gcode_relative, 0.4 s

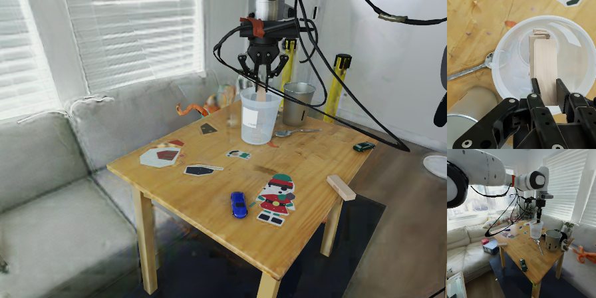R 668 -93 153, -3 2 -100, 87 49 -2, 24. Camera 323 605 420, 48 -71 -52, -83 -56 0

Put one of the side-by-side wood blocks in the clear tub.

G91 G1 X-0.5 Y-0.3 Z-13.3 A0.1 B0.1 C0.3 S0.0
